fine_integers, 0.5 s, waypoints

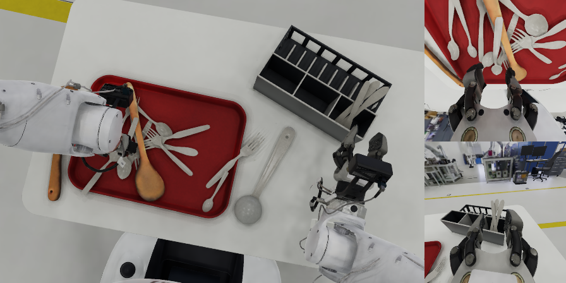R 446 -287 198, 99 -10 2, -10 -99 -4, 44. L 320 230 70, 0 0 -100, 1 -100 0, 45. Camera 227 -11 998, 16 4 -99, 22 -98 0
44586,-28732,19797,21672,-1470,22073,4404,31996,23017,6985,31411,177,-6,4471

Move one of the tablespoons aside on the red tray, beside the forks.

44615,-28721,19829,21663,-1472,22074,4482,32098,23051,5196,31414,286,-7,2288
